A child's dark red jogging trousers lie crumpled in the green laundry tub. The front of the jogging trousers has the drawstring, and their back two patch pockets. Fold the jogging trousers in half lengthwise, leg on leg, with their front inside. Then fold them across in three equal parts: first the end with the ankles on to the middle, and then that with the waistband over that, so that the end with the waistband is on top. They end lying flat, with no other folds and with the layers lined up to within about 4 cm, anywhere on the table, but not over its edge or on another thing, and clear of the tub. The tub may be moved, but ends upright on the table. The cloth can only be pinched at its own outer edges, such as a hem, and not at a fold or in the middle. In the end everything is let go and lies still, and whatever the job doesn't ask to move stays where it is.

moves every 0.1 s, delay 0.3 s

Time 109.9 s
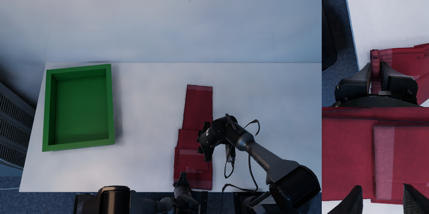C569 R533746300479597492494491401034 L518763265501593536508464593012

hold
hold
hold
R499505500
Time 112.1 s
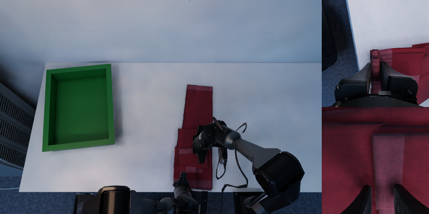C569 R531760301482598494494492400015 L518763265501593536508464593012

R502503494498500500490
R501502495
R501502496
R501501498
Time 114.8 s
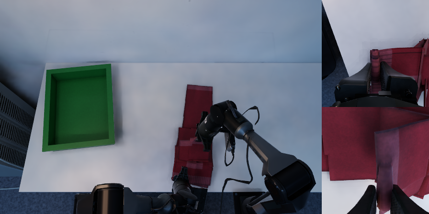C569 R531737306479597487496486401012 L516758270500592539519461590012

R501493504 L508483509501497494490
R501496503 L505489506501498496490
R501498501 L502495503
L501498501
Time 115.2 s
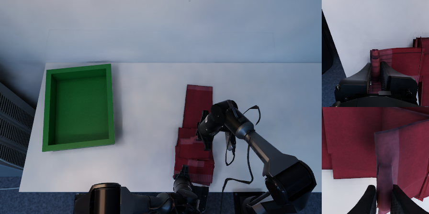C569 R531736307479597489497488401012 L518754272503592540516460590012

hold
hold
hold
hold
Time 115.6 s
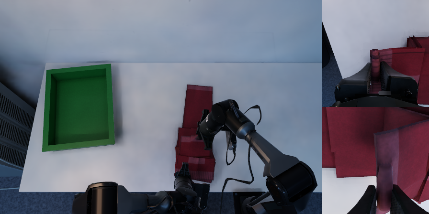C569 R532735307479597490497489401012 L519752273504591541513459590012

R500499502
R500499504501500500490
R500497509502500500490
R500496512503500500490
R500496515504500499490
R501498514503500499490
R501500511502500499490
R501500509502500499490
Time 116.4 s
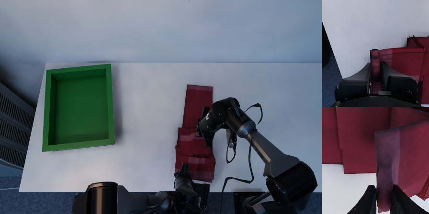C569 R532733310478597493496492400012 L519752273504591541513459590012

R500500509
R500500509502500499490
R500501508
R500501507
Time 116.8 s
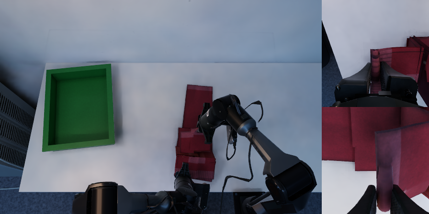C569 R532731313479598497496496400012 L519752273504591541513459590012

R500501507501501500490
R500502506
R500503504
R500503504
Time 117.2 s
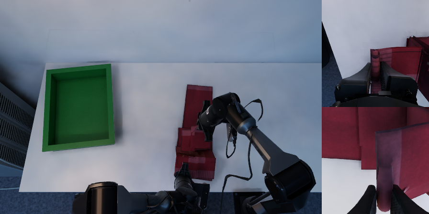C569 R532730315479598499497498400012 L519752273504591541513459590012

R500503504
R499503504
R499503503
R499502503
R499501502
hold
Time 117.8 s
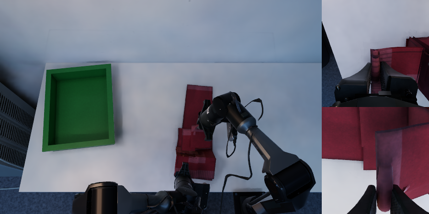C569 R532731316479598499496498400012 L519752273504591541513459590012

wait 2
R500498501
R500496500502499500490
R501491499504499500490
R502486499505499501490
R502481497507498501490
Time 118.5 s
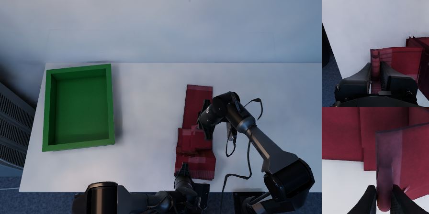C569 R532731316479598499496498400012 L519752273504591541513459590012

R503479495507498501490
R503479493507498501490
R504480491507498501490
R503482488506498501490
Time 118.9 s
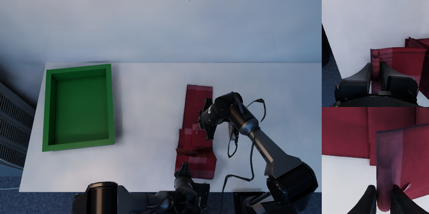C569 R533727317479598503497503400012 L519752273504591541513459590012

R503484488506498501490
R502488490504498501490
R502491492503498501490
R501495494
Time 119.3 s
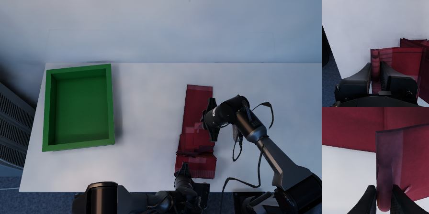C569 R534721315477597511499511401012 L519752273504591541513459590012

R501497495
R500498495
R500499496
R500499496
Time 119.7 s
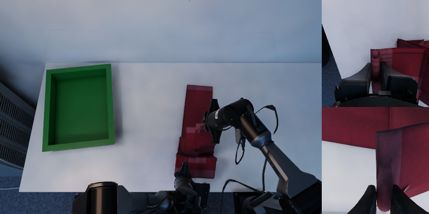C569 R535718314476596514499514401012 L519752273504591541513459590012

R500499496
R500499497
R500500498
hold
hold
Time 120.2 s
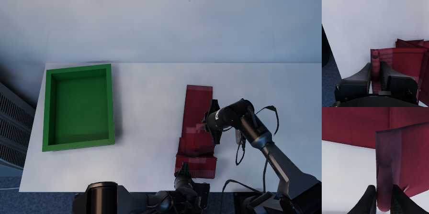C569 R535718313476596514499514401012 L519752273504591541513459590012

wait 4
R500497499501500500490
R500495499502500500490
R501489498504499500490
R502485498506499501490
R503481497507499501490
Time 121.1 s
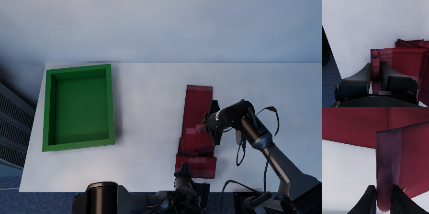C569 R535717313476596514500515401012 L519752273504591541513459590012

R503479496508499501490
R503478497509499501490
R504477498509499501490
R505477500509499501490
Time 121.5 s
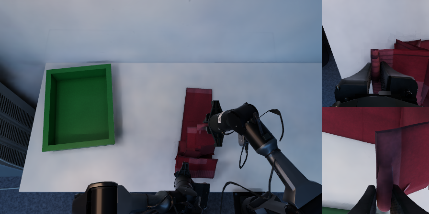C569 R535712311474595520503521402012 L519752273504591541513459590012

R503477500509499502490
R501477500508499502490
R501477500508499502490
R500481501507499502490
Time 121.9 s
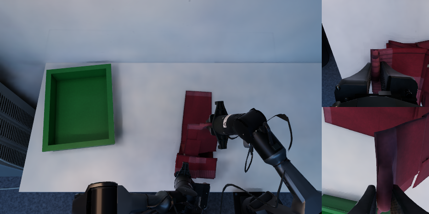C569 R537706310473592529505531405012 L519752273504591541513459590012

R500485500505499501490
R499491501503500501490
R499494501
R499496501
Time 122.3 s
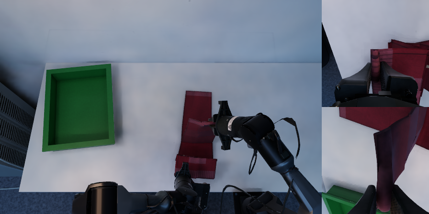C569 R537700310471589536506539408012 L519752273504591541513459590012

R499496501
R499497501
R499497501
R499497501
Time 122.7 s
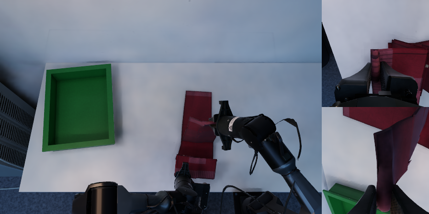C569 R537699310471588537506540409012 L519752273504591541513459590012

R499498501
hold
hold
hold
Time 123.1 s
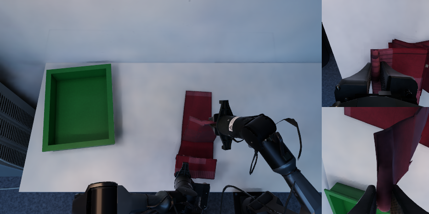C569 R537698310470588537506541409012 L519752273504591541513459590012

R500503507499501499490 L499502496497500501490
R501505514498502499490 L499503491494500501490
R502510526497505498490 L498505484489500502490
R504516536495506497490 L498506480486500502490
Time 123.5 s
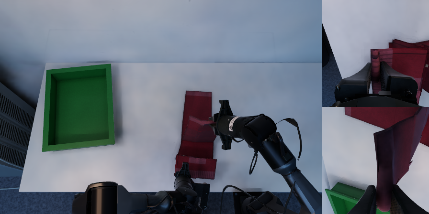C569 R537698310470588538505541409012 L519752273504591541513459590012

R503515533496506497490 L499505482487499501490
R503517534496505497490 L501505486488499500490
R502520536496505497490 L502505488489499499490
R504521537496505497490 L503505490489500499490
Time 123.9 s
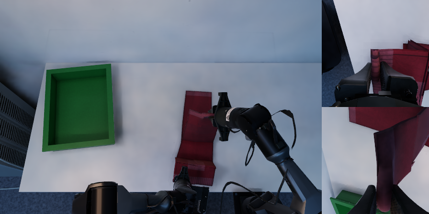C569 R537700318474589537501538408012 L517754267501595530515470594012

R504525537497504498490 L504506494491500499490
R504527537497503498490 L504508499493500499490
R504528537497503498490 L505509502494499499490
R503529536497502498490 L505509503495499499490
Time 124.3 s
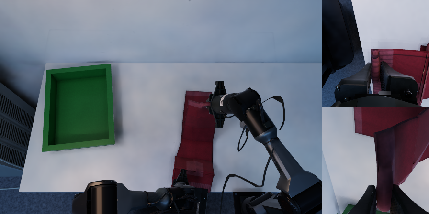C569 R537706329479591534497534406012 L516756262500598518515482597012

R503529536497502499490 L505508503495499499490
R503529535497502499490 L505508503495499499490
R502531534498502499490 L506507504496499499490
R502533533498502500490 L506506504497499498490
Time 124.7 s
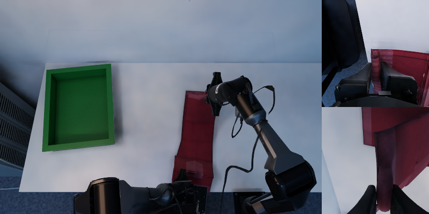C569 R538714341482593532494532405012 L516759262499599511515489598012

R502533532 L506504504498499498490
R503535530498501500490 L505503503
R502536528 L504502503
R502537526 L504502503
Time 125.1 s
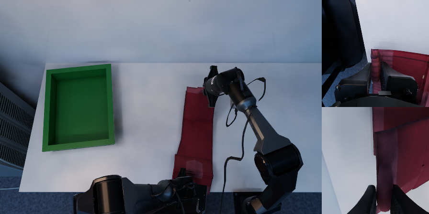C569 R538724353484594531492530405012 L516761262499600506515494599012

R503539524498500501490 L503501503
R503539522 L503501503
R503536519 L503501503
R503524512 L503501502
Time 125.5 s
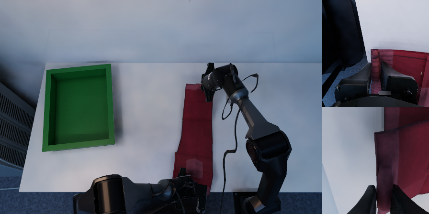C569 R538736362485594530492529405012 L516761262499600506515495599012

R503520509498500500490 L502500501
R502518508
R502519508
R503519506497500501490
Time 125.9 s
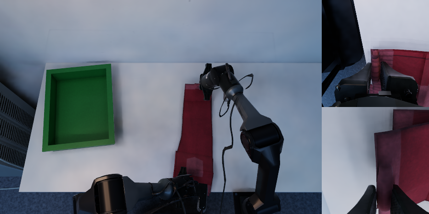C569 R538746367485595528492527404012 L517762263500600506514494599012

R503516505
R503512504
R503511503
R503511503
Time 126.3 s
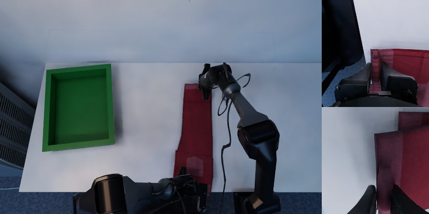C569 R538751369485595527492526404012 L517762263500600506514494599012

R503512503
R503512503
R503510502
R503507501
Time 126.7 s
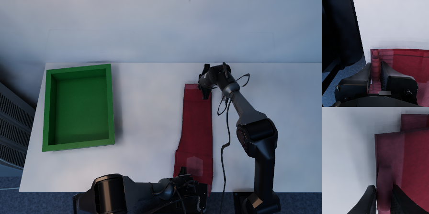C569 R538754370485595526492525404012 L517762263500600506514494599012

R503505501
R503504500
R503504500
R503504500
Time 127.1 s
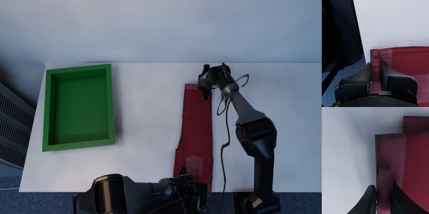C569 R538755371485595526492525404012 L517762263500600506514494599012

R502504500
R501503500
hold
hold
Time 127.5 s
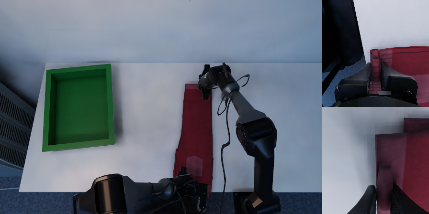C569 R539756371485595526492525403012 L517762263500600506514494599012

hold
hold
R500503498496500500490
R500506497493499501490
R501513493486498503490
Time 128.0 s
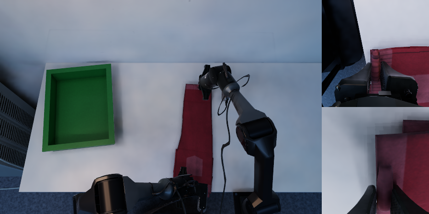C569 R539757371484595525492524403012 L517762263500600506514494599012

R502519488481497504490
R502518487482497503490
R501515487485498503490
R500508490491498501538 L500500500500500500523
